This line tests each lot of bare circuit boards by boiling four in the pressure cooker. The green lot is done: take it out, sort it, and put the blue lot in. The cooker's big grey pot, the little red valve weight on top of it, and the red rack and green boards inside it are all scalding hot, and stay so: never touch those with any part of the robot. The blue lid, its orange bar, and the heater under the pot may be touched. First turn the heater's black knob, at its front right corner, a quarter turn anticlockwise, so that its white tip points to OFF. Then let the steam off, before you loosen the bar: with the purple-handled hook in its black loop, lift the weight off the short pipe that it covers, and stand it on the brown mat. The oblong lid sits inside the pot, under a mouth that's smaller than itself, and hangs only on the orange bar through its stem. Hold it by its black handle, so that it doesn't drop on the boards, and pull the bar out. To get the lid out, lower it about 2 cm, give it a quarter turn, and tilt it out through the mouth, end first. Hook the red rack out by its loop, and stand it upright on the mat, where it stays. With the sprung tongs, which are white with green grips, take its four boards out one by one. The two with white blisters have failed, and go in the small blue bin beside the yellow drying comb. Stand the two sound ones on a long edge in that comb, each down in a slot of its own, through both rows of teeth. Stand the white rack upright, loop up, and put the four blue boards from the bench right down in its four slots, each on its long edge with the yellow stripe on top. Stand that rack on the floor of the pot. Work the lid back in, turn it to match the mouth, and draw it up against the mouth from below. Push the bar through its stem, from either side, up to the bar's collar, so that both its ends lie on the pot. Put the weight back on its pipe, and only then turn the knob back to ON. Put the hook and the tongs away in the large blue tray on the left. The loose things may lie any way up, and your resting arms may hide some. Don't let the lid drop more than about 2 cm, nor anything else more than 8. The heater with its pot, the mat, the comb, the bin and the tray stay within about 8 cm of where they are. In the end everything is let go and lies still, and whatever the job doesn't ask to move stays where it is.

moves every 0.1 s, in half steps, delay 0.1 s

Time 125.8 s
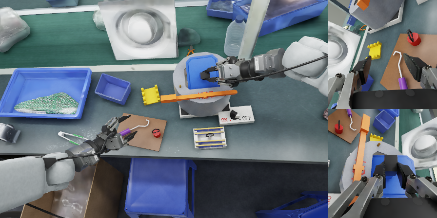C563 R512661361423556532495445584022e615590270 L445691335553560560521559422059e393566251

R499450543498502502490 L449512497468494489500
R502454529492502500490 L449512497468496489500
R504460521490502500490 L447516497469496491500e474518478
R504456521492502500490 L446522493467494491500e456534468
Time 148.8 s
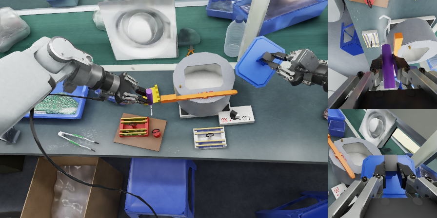C563 R554641358440535572561463570022e641607230 L472657339565575511495489599018e411555259

L569498484499498496490
L572498481499498496490
L571498483499498494490
L571500483499498494490e534484505
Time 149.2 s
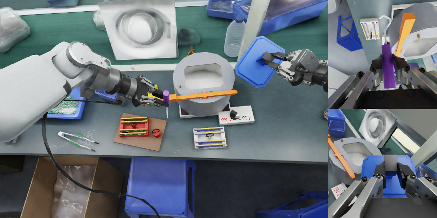C563 R554641358440535572561463570022e641607230 L486656336568573513492490599018e415553259

L571502483e538484506
L567510482499500496490
L569512482499498494490
L567520482
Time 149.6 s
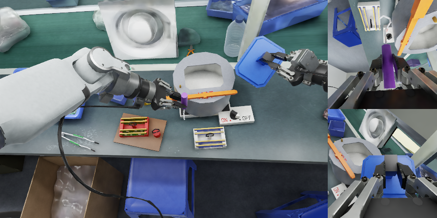C563 R554641358440535572561463570022e641607230 L498657334570570514491490599018e420551260

L565524481499498496490e535496520
L539516488
L532520486
L536520493498498498490
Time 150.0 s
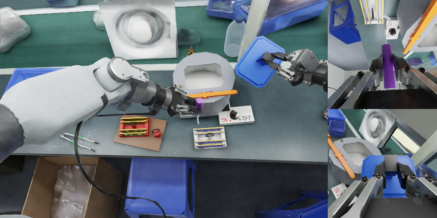C563 R554641358440535572561463570022e641607230 L510661332571568515488490599018e425551263

L540522486
L522512490
L515514495500500498490
L511518498e491514514
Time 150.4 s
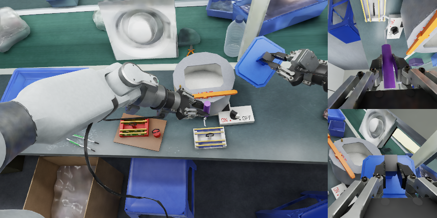C563 R554641358440535572561463570022e641607230 L515664331572568516487491599018e427552266

L510520492e490514516
L509514496
L509514498
L507516497
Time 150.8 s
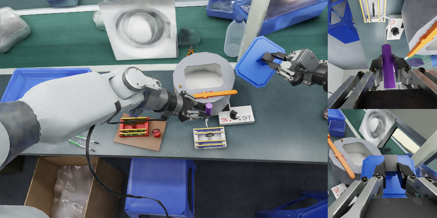C563 R554641358440535572561463570022e641607230 L517667331572567516487491599018e427554268

L507514495
L507512495
L505506497e492508507
Le491508504
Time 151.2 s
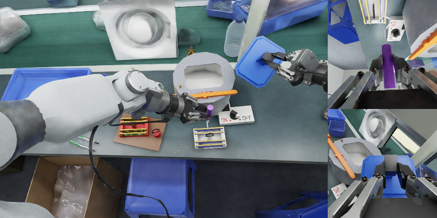C563 R554641358440535572561463570022e641607230 L518670330572567516487491599018e427554270

hold
hold
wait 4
L507510497500508498490
L511522496500518498490
